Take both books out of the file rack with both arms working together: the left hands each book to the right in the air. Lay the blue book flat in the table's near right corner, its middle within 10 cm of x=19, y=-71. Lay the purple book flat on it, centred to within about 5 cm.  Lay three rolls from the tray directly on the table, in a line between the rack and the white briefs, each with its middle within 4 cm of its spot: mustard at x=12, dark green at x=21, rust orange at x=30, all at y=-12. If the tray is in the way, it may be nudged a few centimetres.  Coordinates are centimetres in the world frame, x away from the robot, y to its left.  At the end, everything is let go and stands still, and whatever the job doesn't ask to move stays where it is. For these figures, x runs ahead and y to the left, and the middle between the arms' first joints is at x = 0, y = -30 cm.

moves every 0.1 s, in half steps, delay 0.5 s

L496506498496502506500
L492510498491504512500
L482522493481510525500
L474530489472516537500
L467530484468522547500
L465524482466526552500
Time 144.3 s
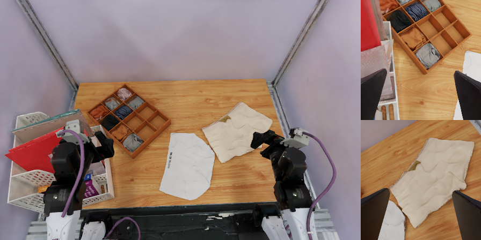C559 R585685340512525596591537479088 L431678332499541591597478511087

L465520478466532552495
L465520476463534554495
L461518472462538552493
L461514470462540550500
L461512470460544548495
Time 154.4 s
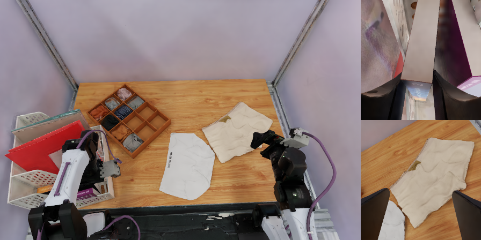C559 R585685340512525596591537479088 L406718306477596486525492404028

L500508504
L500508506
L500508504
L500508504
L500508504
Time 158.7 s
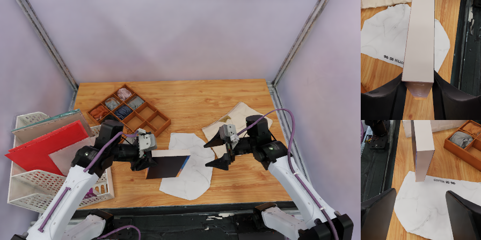C559 R525685321403523496496502600070 L483686319588545513517495402026

R496488496 L525446487509516480490
R498492498 L518452491509512482490
L512460495509510486490
L508468498508506490490
L504476500506504494490
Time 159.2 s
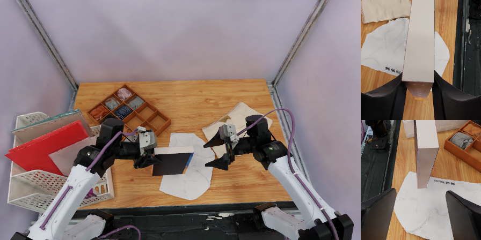C559 R525684321403523495495502600070 L486683319591540512515496401026

L500488500
hold
L496506500
L496506502
L496506502
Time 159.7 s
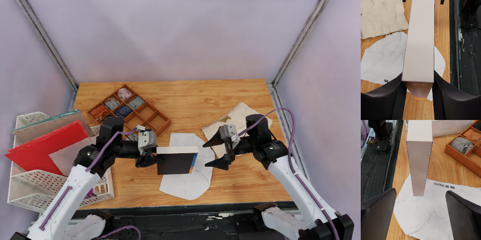C559 R524683321402521493493500600070 L489678318595532508508499400026

L496506502
L496506500
L498506500
L498506500
L498506500
L496506500
L498506500
L498504502
L498504502
L498504502
R490502498498502498500 L500504502
R480504493
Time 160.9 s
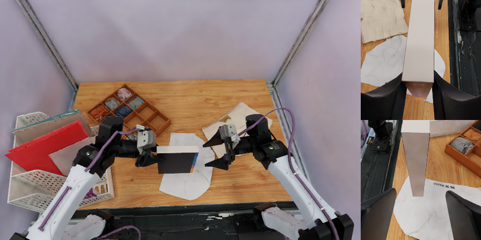C559 R524683321402521493493500600070 L489677318595531507508498400026

R462508492498504498500
R454514496498508498500
R464516500498510498500
R468514506498512500500
R473510511500512500500
R472514509500512500500
R476516509500510498500
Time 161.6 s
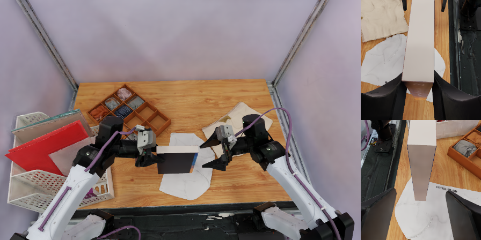C559 R521683319403521491490500600070 L489677318595532507508498400026

R480518509500510498500
R483518511498510498494
R484520509498510498494
R482522509496508498500
R484522507496508498500
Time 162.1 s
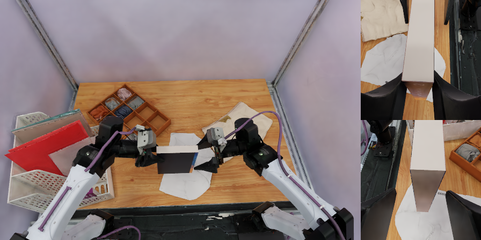C559 R514683318403521491491500600070 L489677318594532508508499400026

R490522510496508498460
R496520508498508498460
R500518508498508498460
R500518502496504498473
R500518502496504498474
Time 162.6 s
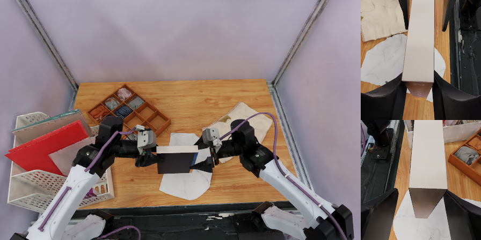C559 R510684318403521492492500600065 L489677318594532508508498400026

R500516502498504498474
R500514502 L500496502
R500512500 L500496502
R502510498 L500494502
R502510498 L502494500
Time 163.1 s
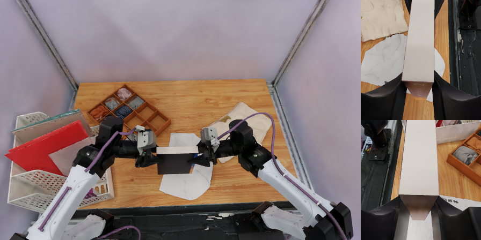C559 R510684319402521494494500600027 L489678318594532507508498400026

R502508498 L502494500
R502508496 L502494500
R502508496 L500494502
R502508496 L500494502
R502506496 L502494500
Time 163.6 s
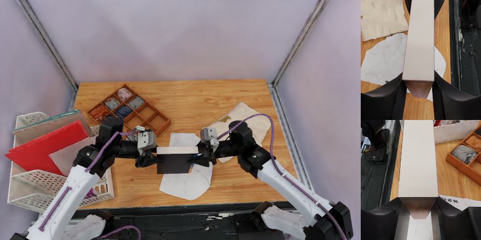C559 R509685319402521495495500600026 L488678318594532507508499400026

R502506496 L502494500
R502506496 L502494500
R502506496 L502494502
R502506496 L502494500
R502506498 L502494500
R502504498 L502494502
R500504500 L502494502
L502494502
L500494502
L500494502
L502494500502500500517
L500494500502500500517
L500494502502500500516
R496474508506500508490 L494522496496500504500
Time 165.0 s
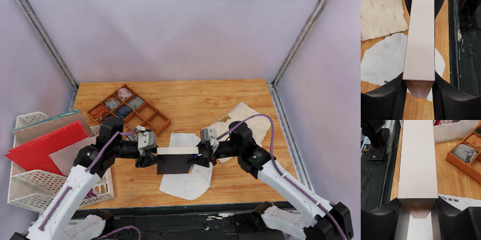C559 R510686319402521496496500600026 L489678318594533507508498400026

R487442513515498519490 L492546490488500509500
R485434513519498521490 L492548490488498509500
R487436513519498521490 L492544490488498509500
R505436512517500515490 L478534489489498512500
R523438513516502511490 L464516490495498512500
R553444513514512497490 L437510487499496522500
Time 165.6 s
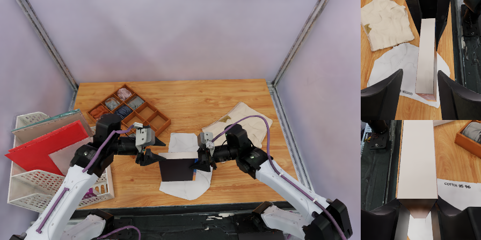C559 R511695317405530495497510599026 L490671319596527509508504400043

R580460512511520482490 L419504480505496530500
R586484506508528466490 L411510470506496544507
R584504506504534454490 L408532462505494558507
R580524510501540446490 L402552455501492570510
R579534514497546440490 L396558455500490576505
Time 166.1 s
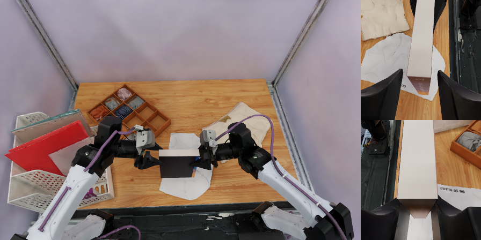C559 R514687319404526499500504600026 L485678318593534509510497401043

R581536518499548438490 L390554457502488578508
R581530516501550438490 L386550459504488580505
R585524520503550438490 L378548462500488578506
R587520522505552438490 L374544464496488578500
R591518524505556440490 L361546467488486578500
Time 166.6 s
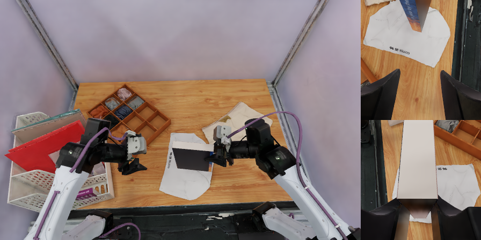C559 R527682320412545518520499598026 L470681313579559514515504401053

R591518528505556438490 L353546465480484575500
R591520530505558438490 L348548463474484575500
R593518532505560436490 L346552459470486575500
R595514530507560436490 L356554453464492574500
R597508529507560436490 L362550453465496572500
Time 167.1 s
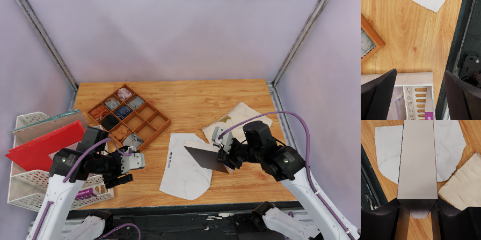C559 R538684320435568534538490592026 L454689307550585517518509402060

R601504529509560436490 L386544461469500563500
R603502527511560434490 L405540468475502555500
R607502523511560432490 L433528479482504541494
R609498519511558428490 L454518492491504530494
R611494519511556426490 L470506501497504520495
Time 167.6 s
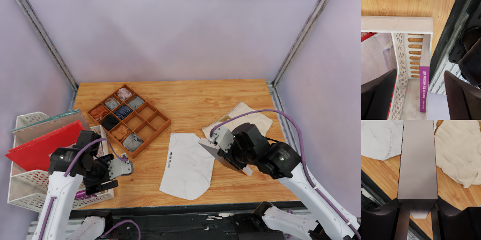C559 R550687322474584547557474578026 L428699301508599506526504404060

R611490517512554424490 L478500501497502514500
R615498515514554423490 L482498499498502510500
R620504512512552418490 L486498497498502510500
R626520510512550414490 L486498497496502508500
R632534504508548408490 L488498497496502508500
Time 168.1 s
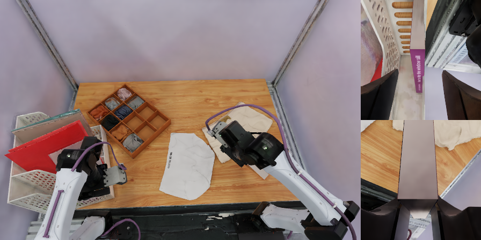C559 R561690325509587548567459562026 L418706296488599496526499403055

R632542500504546406490 L488498495496502508500
R628536502504542406490 L492498496496502506500
R620532506506536410490 L496500496
R612530505506528412490 L498500496
R594536506503518426490 L500500496
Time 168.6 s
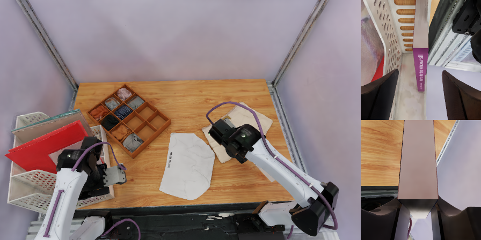C559 R574697327550578539568438539026 L417706297485599496525500403055

R580540506501508436490 L500500496
R564542507498500448490
R556544505496494456490
R548536504492490460490
R544526500490486461490
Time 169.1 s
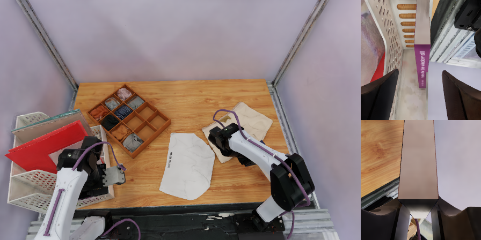C559 R588714327581557516554418520026 L416705297483598496525500403055

R542514498490486461490
R538518498492488468490
R532516498493490472490
R528514497495490476490
R526508495499492480490
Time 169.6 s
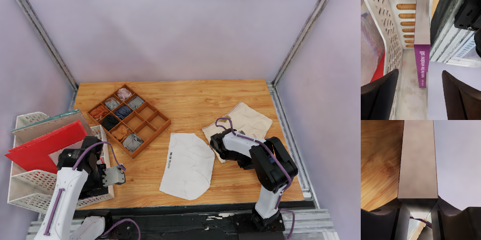C559 R592728327586551511549414514026 L416705297483598495525500403055

R524504495499494482490
R522502495501494482490
R522502495499496484490
R522500495499496484490
R522500493499496484490
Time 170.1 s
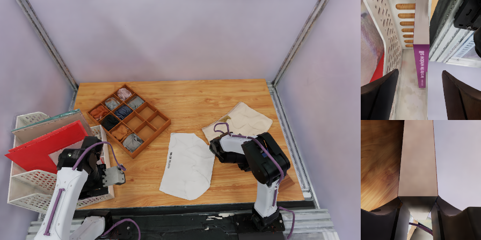C559 R594731328589544512541411520026 L416705297483598495525500403055

R520500495499496484490
R516496495499496488490
R510494494496498492490
R506490494494498496490
R504490496494498496490
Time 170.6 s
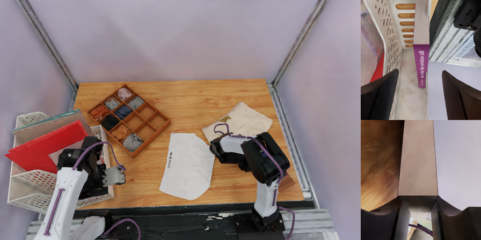C559 R595732328590542513540410519026 L416705297483598495525500403055

R502490496494498496490
R502490496494498496490
R502490496494498496490
R502490496494498496490
R502490496494498496490
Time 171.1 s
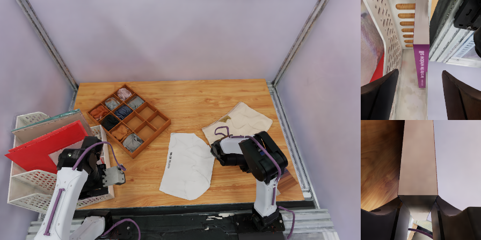C559 R597733328591538515536408518026 L416705297483598495525500403055

R502490496494498496490
R502490496494498496490
R504492496494500498490
R502494496496500500490 L496506498500500502500
R500500496498500502490 L490512496500500506500
R496508494500502508504 L482524493497500512500
R492514492503504512500 L476532493497500516500
R488522493507506516514 L476540499499500514500
R484528491509506522507 L478542505504500510500
R482534493513508527518 L480544509506500506495
R478536499517508529509 L481544513508500504495
R470532501517508529513 L485538515508500504495
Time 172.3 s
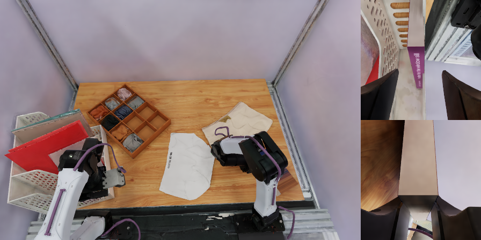C559 R597733327591538514536408518026 L414708294480597491525496403055

R462528500517506527505 L487532515508502502500
R452524498517504523500 L491518516508502502460
R444520495517504519500 L493510514508502502460
R442510491515500517500 L495504512506502502463
R445500487511500515500 L498504502502500500481
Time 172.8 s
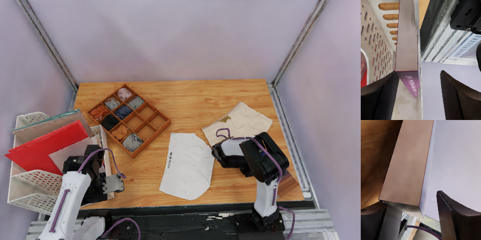C559 R597736324590543511541410517046 L411717292476596489525495403050

R446482489509490514500 L500504502500500500481
R450468492509486512500 L500504502500500500481
R452466496509484516500
R460468494509486516500
R468480493505490514500
